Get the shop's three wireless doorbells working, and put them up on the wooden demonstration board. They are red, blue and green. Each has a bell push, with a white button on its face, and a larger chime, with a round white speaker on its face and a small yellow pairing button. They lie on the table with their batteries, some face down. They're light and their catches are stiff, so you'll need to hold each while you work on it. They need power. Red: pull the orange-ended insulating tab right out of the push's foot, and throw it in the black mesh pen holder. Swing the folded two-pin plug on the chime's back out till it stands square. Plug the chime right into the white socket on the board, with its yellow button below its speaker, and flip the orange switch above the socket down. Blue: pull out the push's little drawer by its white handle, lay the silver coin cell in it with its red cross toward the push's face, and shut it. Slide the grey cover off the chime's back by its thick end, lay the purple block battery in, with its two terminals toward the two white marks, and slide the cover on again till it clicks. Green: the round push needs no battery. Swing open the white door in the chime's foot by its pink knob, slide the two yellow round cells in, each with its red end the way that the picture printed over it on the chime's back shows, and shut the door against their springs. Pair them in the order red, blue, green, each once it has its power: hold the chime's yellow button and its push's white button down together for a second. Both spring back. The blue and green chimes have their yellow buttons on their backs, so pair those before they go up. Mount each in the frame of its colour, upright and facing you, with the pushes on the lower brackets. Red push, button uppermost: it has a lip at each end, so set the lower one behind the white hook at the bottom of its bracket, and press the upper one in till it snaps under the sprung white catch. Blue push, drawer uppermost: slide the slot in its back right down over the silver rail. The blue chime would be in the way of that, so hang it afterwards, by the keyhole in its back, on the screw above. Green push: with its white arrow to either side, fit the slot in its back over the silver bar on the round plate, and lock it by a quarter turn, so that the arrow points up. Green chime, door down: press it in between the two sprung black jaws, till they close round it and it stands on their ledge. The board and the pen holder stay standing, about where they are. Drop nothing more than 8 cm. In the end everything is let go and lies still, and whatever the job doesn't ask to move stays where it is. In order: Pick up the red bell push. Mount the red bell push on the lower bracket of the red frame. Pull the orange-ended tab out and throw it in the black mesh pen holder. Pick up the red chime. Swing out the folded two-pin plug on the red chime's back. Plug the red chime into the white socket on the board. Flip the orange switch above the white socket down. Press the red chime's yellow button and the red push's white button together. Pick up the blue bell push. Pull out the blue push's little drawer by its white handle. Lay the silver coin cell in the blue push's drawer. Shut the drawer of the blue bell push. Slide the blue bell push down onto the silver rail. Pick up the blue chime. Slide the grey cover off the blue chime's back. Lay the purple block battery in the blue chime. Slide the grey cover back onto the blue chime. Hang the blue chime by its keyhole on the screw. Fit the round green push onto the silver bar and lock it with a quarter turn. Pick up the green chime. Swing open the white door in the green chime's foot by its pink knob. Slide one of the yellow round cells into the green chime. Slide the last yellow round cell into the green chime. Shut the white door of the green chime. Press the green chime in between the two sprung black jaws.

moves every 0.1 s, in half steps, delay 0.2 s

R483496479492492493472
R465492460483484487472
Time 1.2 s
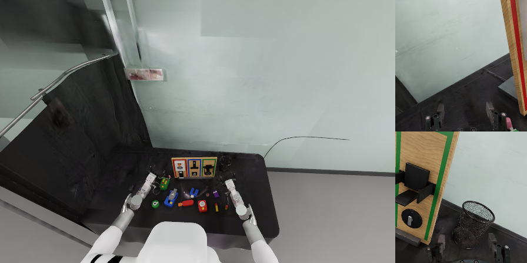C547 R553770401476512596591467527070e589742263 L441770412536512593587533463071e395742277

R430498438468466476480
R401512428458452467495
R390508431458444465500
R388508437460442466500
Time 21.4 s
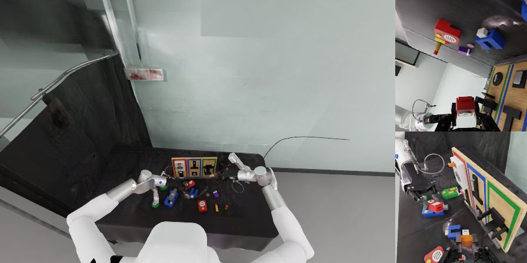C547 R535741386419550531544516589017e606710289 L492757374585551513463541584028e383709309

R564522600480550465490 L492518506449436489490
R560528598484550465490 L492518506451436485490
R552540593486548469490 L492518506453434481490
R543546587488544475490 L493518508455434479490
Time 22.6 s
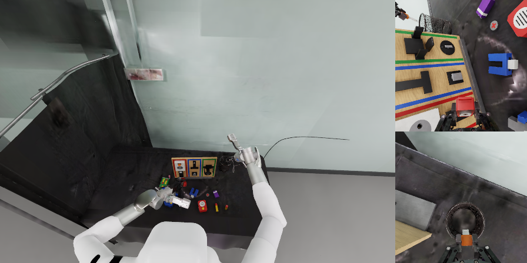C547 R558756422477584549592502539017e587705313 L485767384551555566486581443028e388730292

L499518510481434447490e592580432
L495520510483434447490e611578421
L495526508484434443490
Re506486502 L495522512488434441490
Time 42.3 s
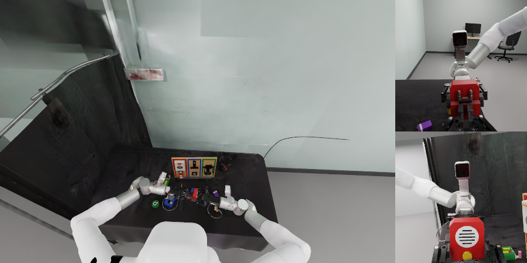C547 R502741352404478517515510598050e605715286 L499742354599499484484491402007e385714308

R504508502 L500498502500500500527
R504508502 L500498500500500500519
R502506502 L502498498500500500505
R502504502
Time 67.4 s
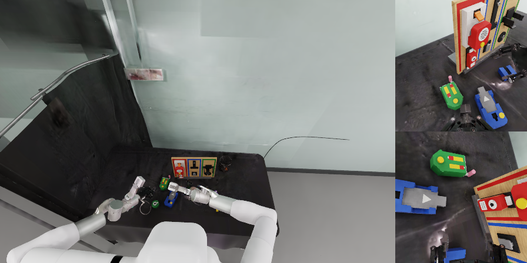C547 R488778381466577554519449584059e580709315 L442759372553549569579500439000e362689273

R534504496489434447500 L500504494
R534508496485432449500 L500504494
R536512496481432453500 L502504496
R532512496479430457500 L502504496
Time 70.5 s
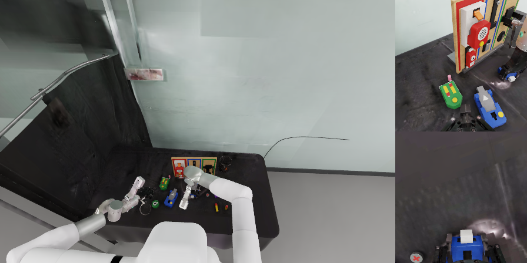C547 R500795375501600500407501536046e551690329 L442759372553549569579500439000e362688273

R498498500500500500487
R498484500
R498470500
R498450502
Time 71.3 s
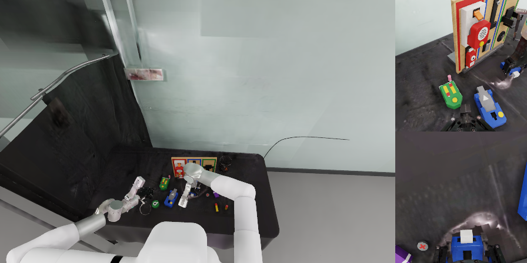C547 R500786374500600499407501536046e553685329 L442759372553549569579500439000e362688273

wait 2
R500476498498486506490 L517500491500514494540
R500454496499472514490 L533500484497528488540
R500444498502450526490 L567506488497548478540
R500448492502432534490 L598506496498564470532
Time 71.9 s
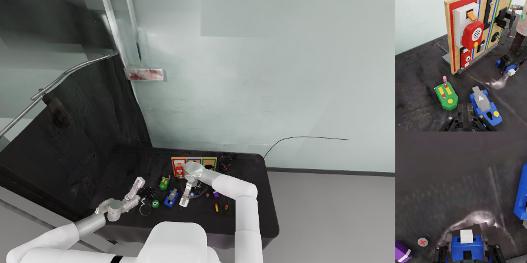C547 R500783374497600498404498529046e556682329 L445759370559548565575497434017e362690274

R503458488506428538490 L615500505500568468520
R503464488510430539490 L619492511500566466510
R503470484514432539490 L617480513502558468500
R499476482517434541490 L613472513502552470500
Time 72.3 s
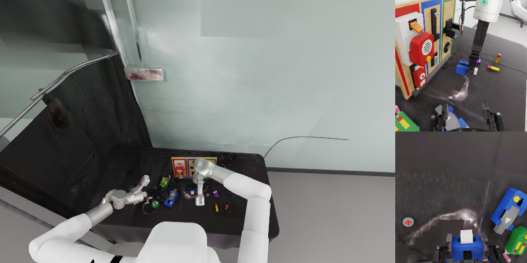C547 R499773373474597496405474481046e568679326 L465760366590534529536483408058e368702286

R497478478523432543490 L583474511501534480500
R499478478527426548490e551514475 L555480511501516490500
R502476474537420552490e548500473 L522490505502506496500
R508478465543414553490e546500473 L508496502e508510502
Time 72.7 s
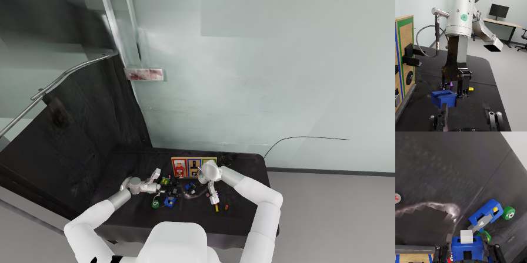C547 R498769372453588493430459441046e579684322 L484756367599517499503479402059e381714303

R516480461547416551490e544510473
R516488465547430545490
R511500479530462528490
R505502490517482517490
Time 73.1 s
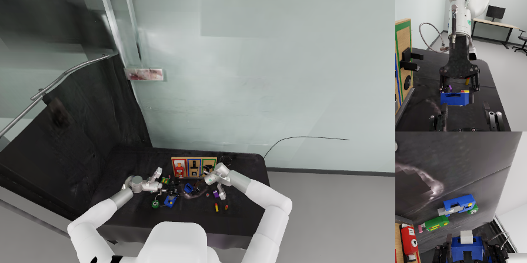C547 R497763368430570487485468406046e587685318 L485755368599516498501480402059e383716304

R502500496506492508490
hold
hold
hold
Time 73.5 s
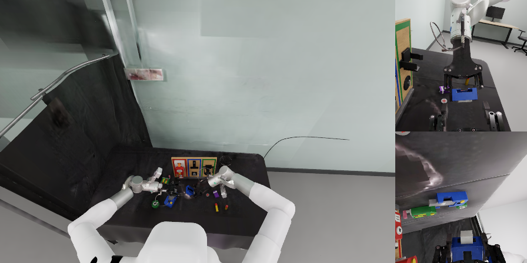C547 R498763366424564485501478402046e589688316 L485755368599516498501480402059e384716304

hold
L514502499
L524502501500498498500
L524502499
L520502497
L518502499
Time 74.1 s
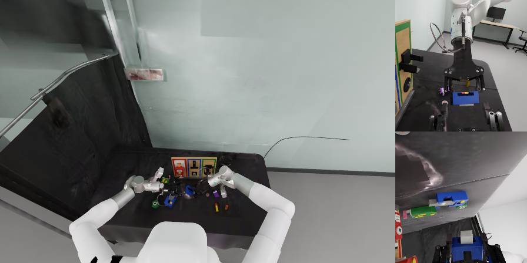C547 R498763366424564485501478402046e589688316 L488755368599515498502480402059e384717305

L518504497
L516504497
L512504497
L512504497
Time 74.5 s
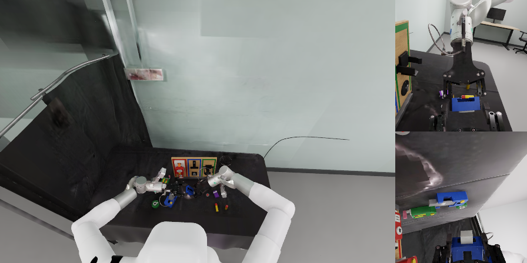C547 R498763366424564485501478402046e589688316 L491756368599515499502480402059e386718305

L514504499
L510504499498500500473
L504504500500498500473
L500502500500498500481
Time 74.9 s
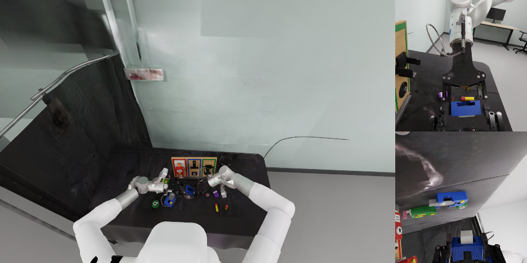C547 R498763366424564485501478402046e589688316 L494756368599515498501480402055e387718306

L498502500500498500487
L498502500500500500487
L498502500500500500487
hold
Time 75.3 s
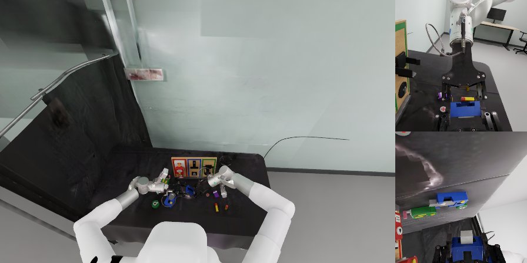C547 R498763366424564485501478402046e589688316 L494756368599515499502480402046e387719306

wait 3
R500500500500500502514
R500500500500500502513
R502500500500500500510
hold
hold
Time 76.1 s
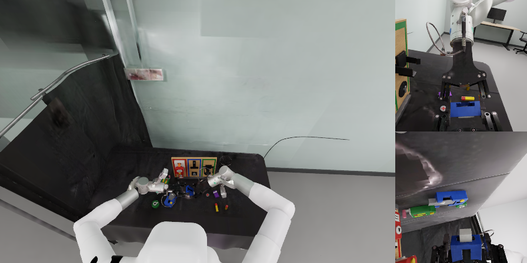C547 R497763366424563485501478402056e589688316 L494757368599515499502480402046e387719306

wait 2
R508494502
R516486503
R529476508
R537470510
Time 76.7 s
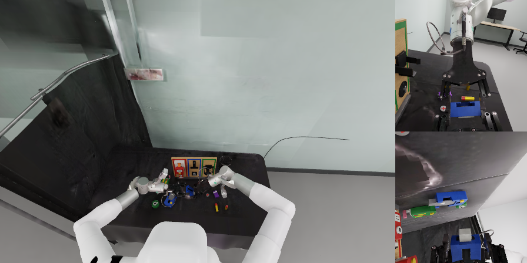C547 R498762366424563485501478402057e590688315 L494757368599515499502480402046e387719306

R533470508490512495475 L502508498516502503490
R526472504479524489475 L502518498534504506490
R516480497463540484483 L502526496557508509490
R516488495451554479500 L504530494571512512490
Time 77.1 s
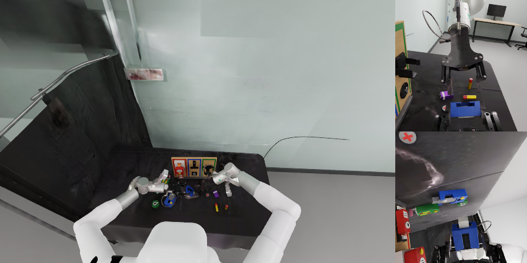C547 R505757367425564486495472404043e593685313 L494758368599516499501489401046e387719306

R512494493448558477500 L503526492575516513490
R510494493451558479500 L504520494577518513490
R507498492453560481500 L504516496577520513490
R507504490453562483500 L506516494575522513490
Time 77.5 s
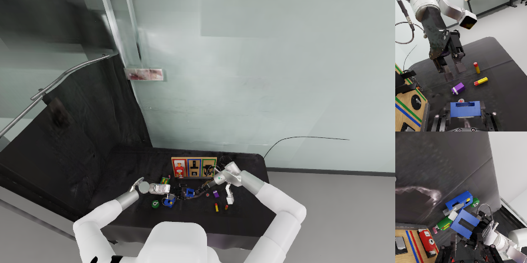C547 R508756366430571491454446429033e596682311 L494764366597526501490539408046e387718306

R507508486451564483500 L506512494573524514490
R509510485449568481500e498456500 L506510494573524514490
R511512487447574479500e496448500 L506506496573526514490
R513514485445580479500e496452498 L505508492571528514490
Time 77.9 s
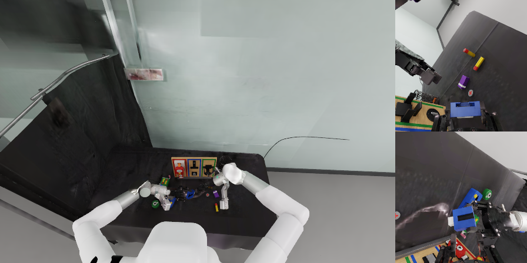C547 R509756365435576496427437473033e598681309 L495768365593537502470579446046e386718306

R513516483447584479500e500464496 L506506494571530514490e502510492
R513516481451580481500 L505506492569532516490e500508492
R507514482459572486500 L508502494569534516490
R505514488463570490500 L510502493569536516490
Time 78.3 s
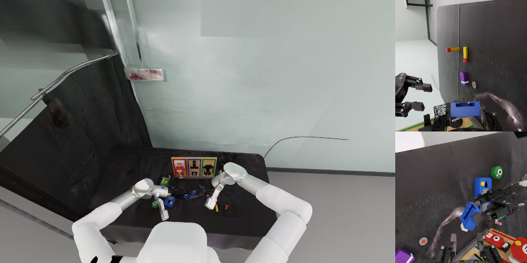C547 R511758363444583502424448538033e598674309 L495771364589546505454589501046e386718305

R505516488465572492500 L508502494567538516490
R503516490467572492500 L505502492565540518490
R499516488470570494500 L505500492565542518490
R495520488472568494500e500530504 L505498492565544518490
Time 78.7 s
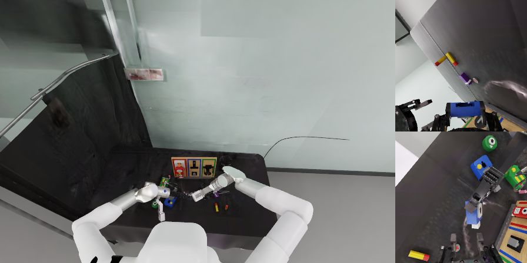C547 R512761361453588507455469584033e598673308 L496773363584554507451567556046e385717305

R493520490480548497500e498532506 L505498492563544520490
R489518491488528501500 L505496492561546520490
R496512494494514500500 L505492492557546519490
R494504494 L504490494555546519490
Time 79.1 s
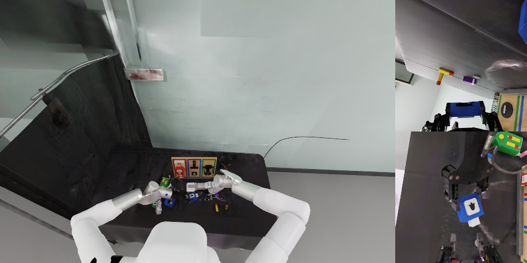C547 R512765360460591511494485599033e598677309 L496774361578562510468525592046e385712308

R496500498 L504488496539534514490
L504488496525522509490
L502492498510510505490e501474514
L502496496e501478512
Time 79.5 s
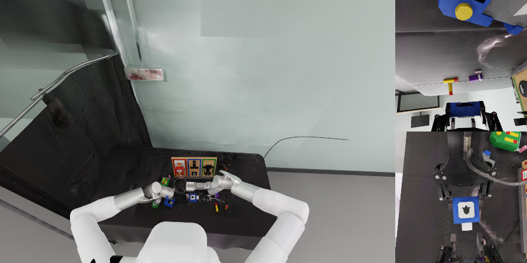C547 R512765360460591511498487599033e598678309 L497772361573567511494490599046e384707311

hold
hold
hold
hold
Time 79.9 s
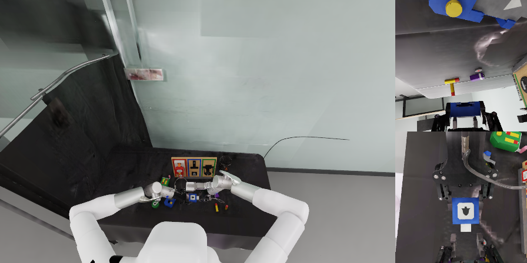C547 R511765359460591511498487599033e597678309 L496772361572569511497487599046e384704313

R490522503
R482542505498500504500
R484538501
R494524498
R498510498500500500474
